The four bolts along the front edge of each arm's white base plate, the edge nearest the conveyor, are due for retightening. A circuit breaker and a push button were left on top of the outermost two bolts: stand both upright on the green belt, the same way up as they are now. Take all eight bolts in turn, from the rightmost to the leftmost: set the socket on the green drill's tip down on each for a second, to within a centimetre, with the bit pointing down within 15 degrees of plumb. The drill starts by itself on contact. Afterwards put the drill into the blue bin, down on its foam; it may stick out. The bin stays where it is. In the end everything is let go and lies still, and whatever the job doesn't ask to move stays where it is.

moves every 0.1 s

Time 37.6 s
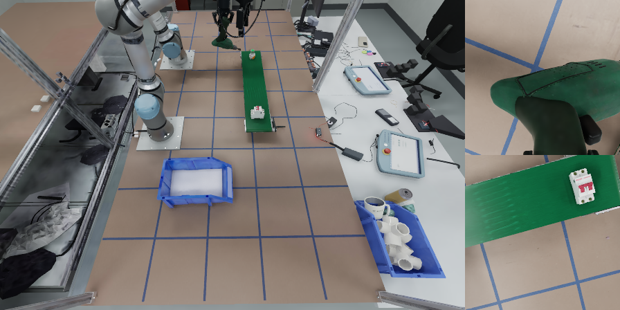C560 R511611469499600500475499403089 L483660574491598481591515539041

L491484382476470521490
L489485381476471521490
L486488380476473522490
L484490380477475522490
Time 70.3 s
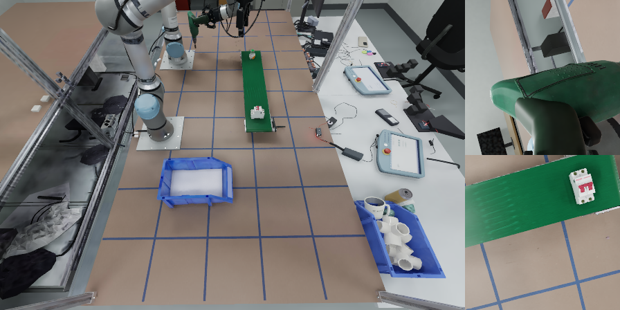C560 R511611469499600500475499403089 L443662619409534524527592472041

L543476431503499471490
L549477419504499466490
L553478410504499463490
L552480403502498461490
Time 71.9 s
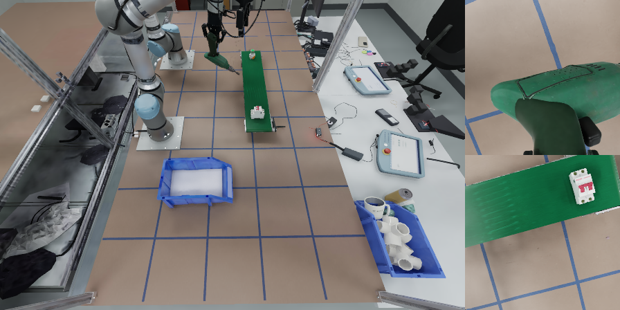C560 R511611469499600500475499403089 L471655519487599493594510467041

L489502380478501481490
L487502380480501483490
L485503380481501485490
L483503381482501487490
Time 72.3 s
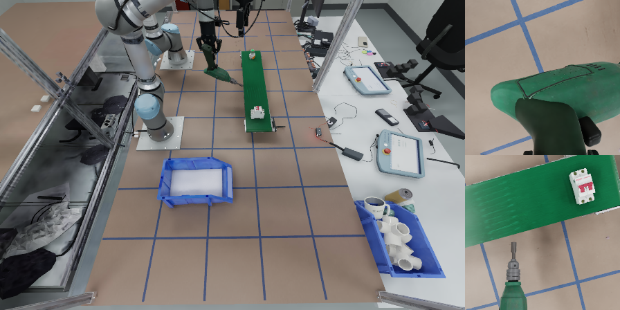C560 R511611469499600500475499403089 L468656491501597477594491467041

L481503381483502489490
L479502381484502491490
L478501381485503492490
L476501381486503494490
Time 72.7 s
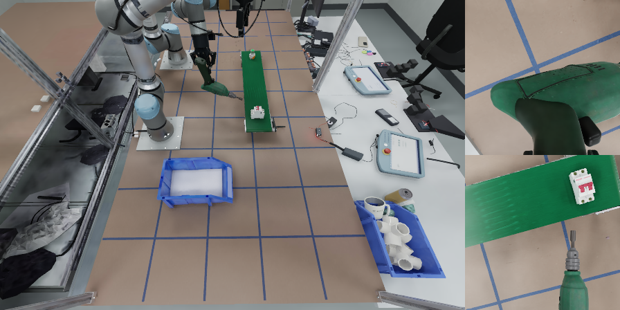C560 R511611469499600500475499403089 L464658463508593465592479467041

L475501382486503496490
L474501382487503497490
L473501383488503498490
L473501382488503498490
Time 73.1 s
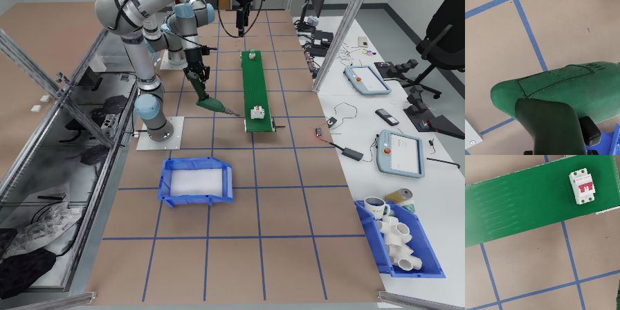C560 R511611469499600500475499403089 L458659435510589456591474467041

L472501383489504498490
L472501383489504498490
L472501383489504499490
L472501383489504499490
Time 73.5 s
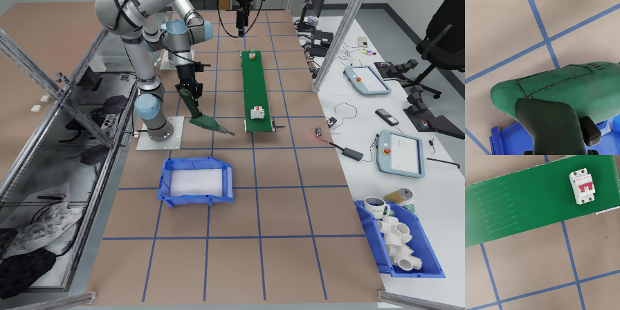C560 R511611469499600500475499403089 L452660407509585448589470467041

L472501383489503499490
L473501387489503499490
L473500391489503499490
L475500400490503499490
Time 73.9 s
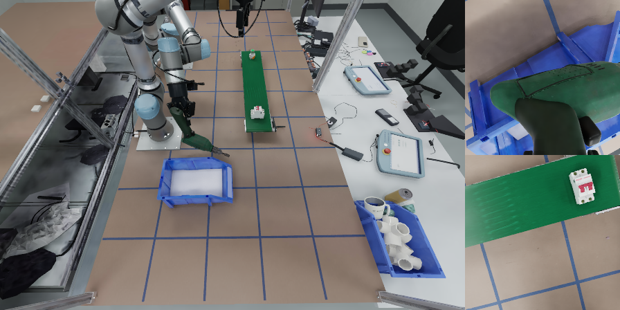C560 R511611469499600500475499403089 L446662379508580441588467467041

L477500408491503499490
L480499421492503499490
L482499432493502499490
L485498447494502499490
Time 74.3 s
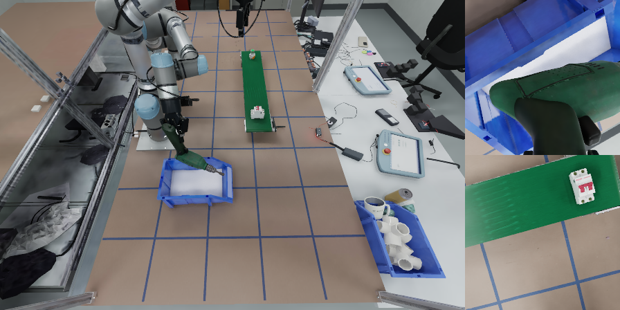C560 R511611469499600500475499403089 L441663359507576436587464467041

L488497459495501499490
L491496471496501500490
L494496479497501500490
L496495487
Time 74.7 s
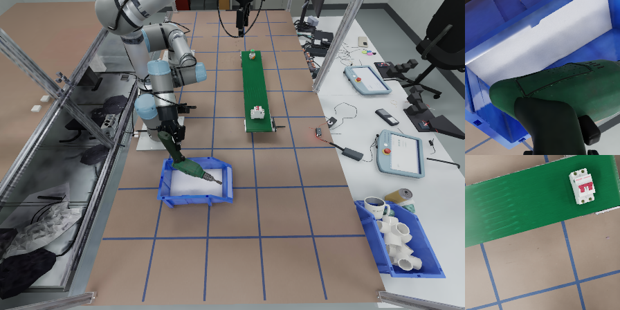C560 R511611469499600500475499403089 L439663351507575434587463468041

L497495492
L497494495
L497494497
L497494498
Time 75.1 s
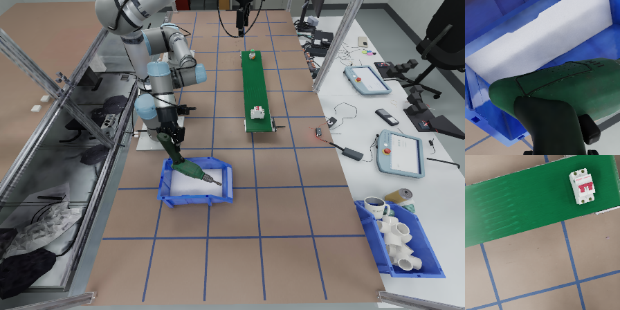C560 R511611469499600500475499403089 L439663350507574434587463468041

L498495499
L499496499
L499497500
L500497500
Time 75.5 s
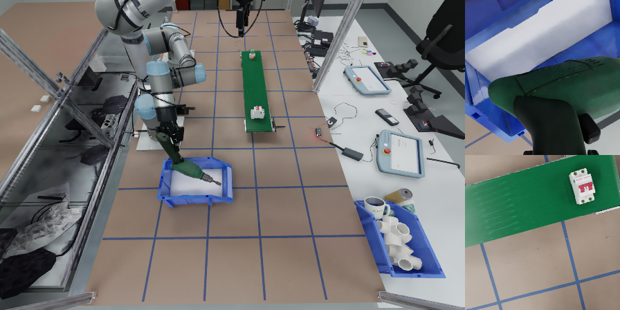C560 R511611469499600500475499403089 L438662350507574433587463467041

hold
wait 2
L500505499
L500512497500500499490
L500528494501501498490
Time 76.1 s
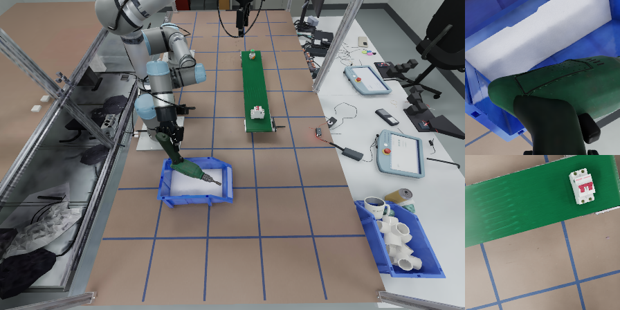C560 R511611469499600500475499403089 L438662349507573433587462468041

L500544492501501497490
L499558492503501497490
L499564492505501497490
L499563494505501497490
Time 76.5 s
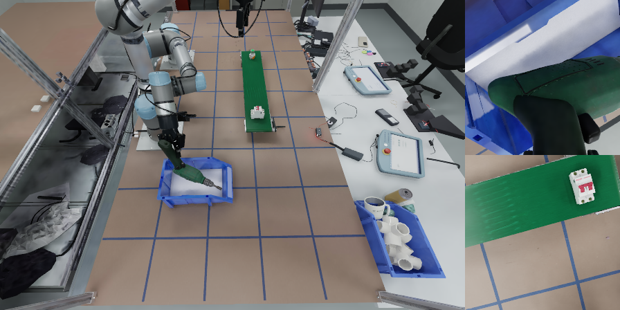C560 R511611469499600500475499403089 L438673348508574434586461466041

L499561495506500497490
L499553496505500497490
L499548496505500498490
L499541497504500498490
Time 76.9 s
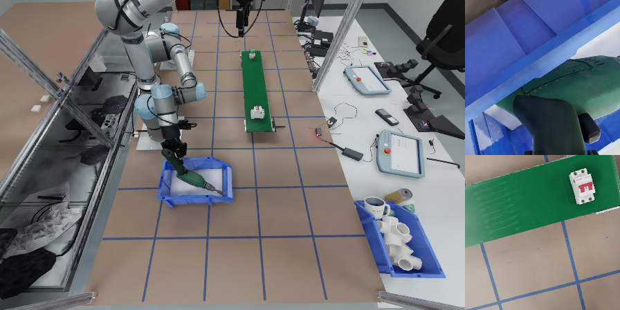C560 R511611469499600500475499403089 L438686347510577437585460465041

L499535497504500498490
L499528499504500499490
L499523499503500499490
L500516500
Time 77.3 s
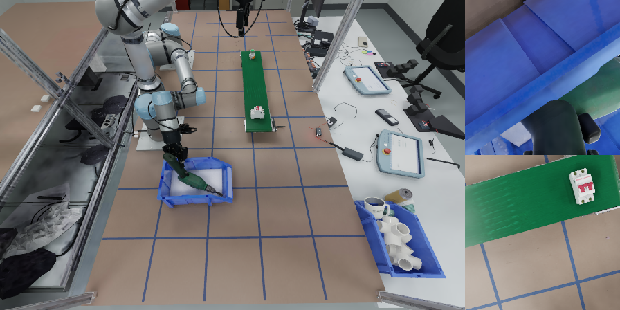C560 R511611469499600500475499403089 L438692346511578439584460464041

L500512500
L500509500
L500507500
L500506500
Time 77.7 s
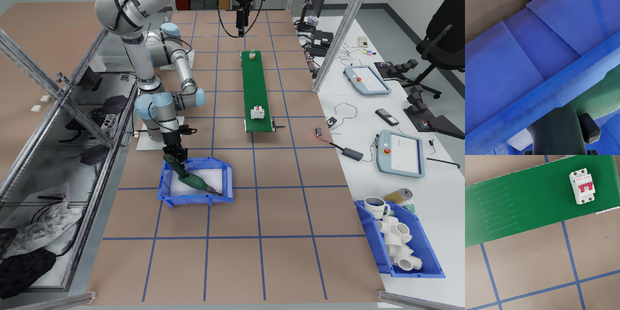C560 R511611469499600500475499403089 L438693346511579439584460463041

L500505500
L500504500
L500503500
hold
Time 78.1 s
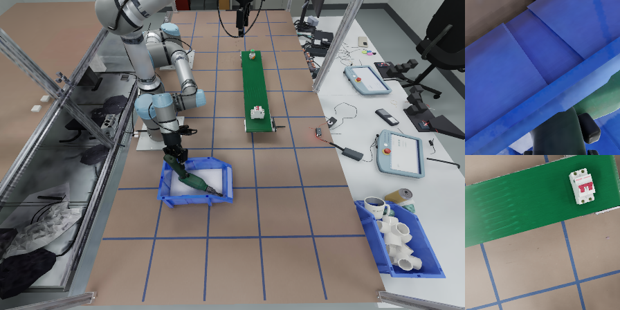C560 R511611469499600500475499403089 L438694346511579439584460463041

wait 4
L500500500
L500501500
L500502500
L500502500
hold
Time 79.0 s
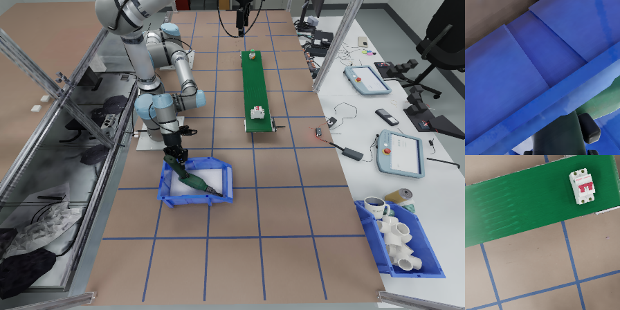C560 R511611469499600500475499403089 L438695346511579440584460463041

hold
hold
hold
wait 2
L500500501500500500518
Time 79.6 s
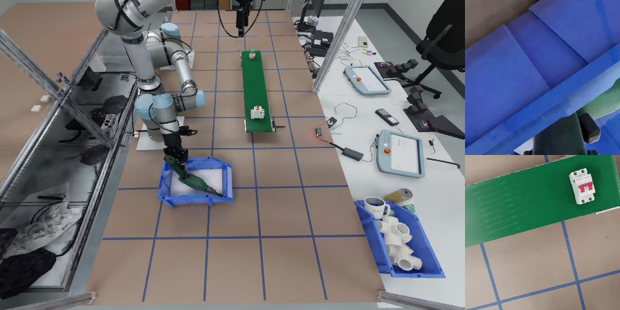C560 R511611469499600500475499403089 L438695346511579440584460463041

L500500501500500500518
L500500501500500500518
L500500501500500500518
L500501500500500500513
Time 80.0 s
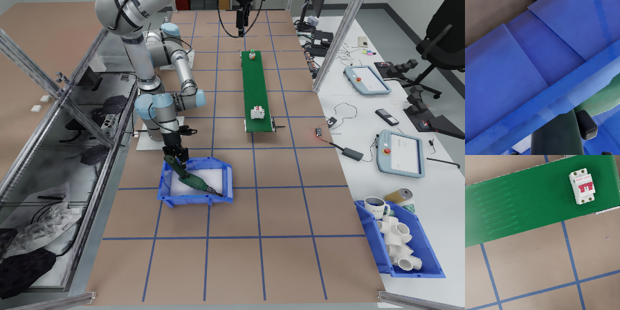C560 R511611469499600500475499403089 L438695346511579439584460463059

L500503500
L500500501
L500497503
L499491506
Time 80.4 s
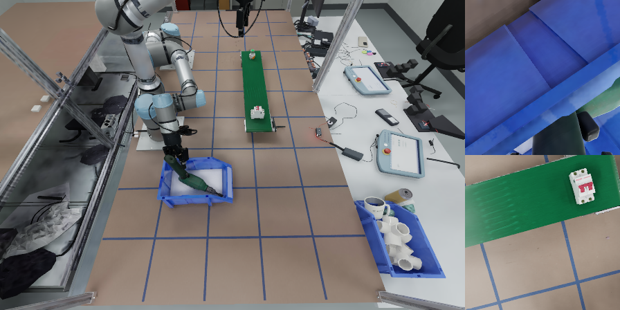C560 R511611469499600500475499403089 L437695346511579439584460463059

L499483510
L498474514
L497467518
L497458523
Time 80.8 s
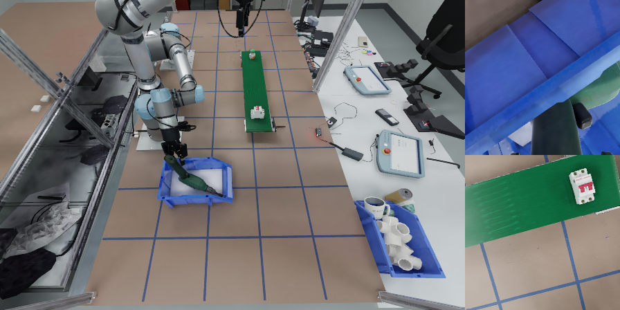C560 R511611469499600500475499403089 L437689349511579439584460463059

L496451527
L496447530
L496445531
L496453527
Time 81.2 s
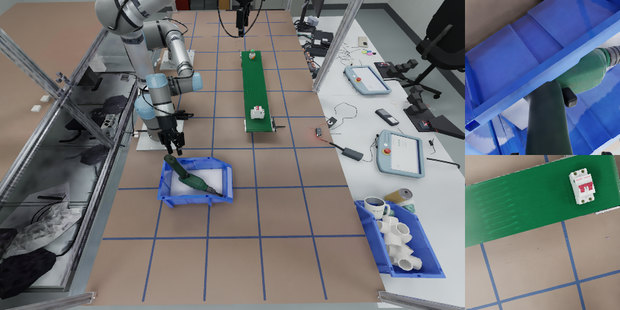C560 R511611469499600500475499403089 L435677356511579439584460463059

L497461522
L498474515
L500485509
L500492505
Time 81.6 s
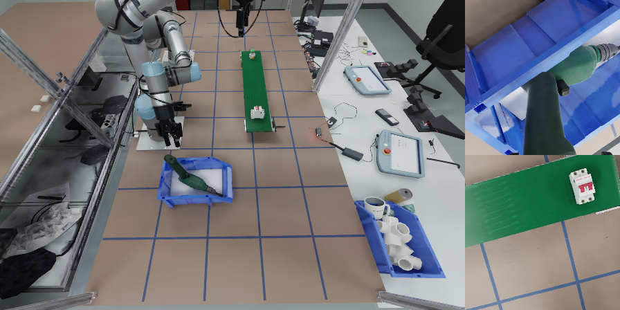C560 R511611469499600500475499403089 L435670360511579439584460463059

L501497503
L501499501
hold
hold
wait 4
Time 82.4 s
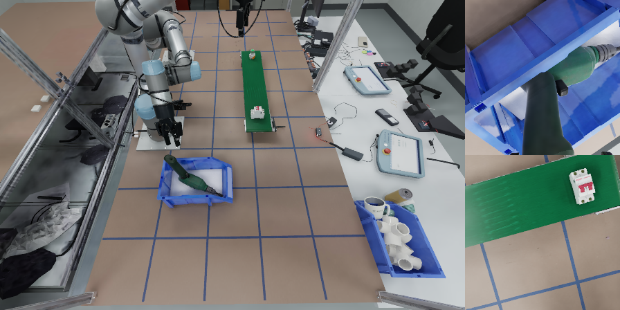C560 R511611469499600500475499403089 L435669361511579439584460463059

hold
hold
hold
hold
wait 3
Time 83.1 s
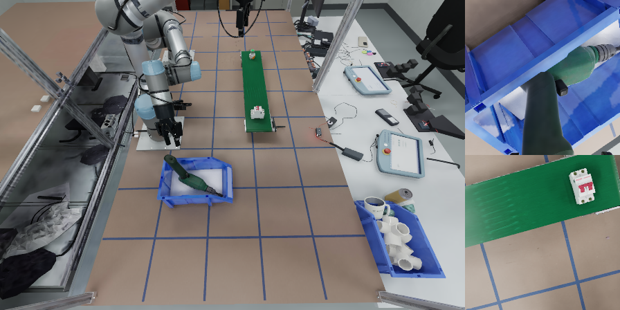C560 R511611469499600500475499403089 L435669361511579439584460463059

done
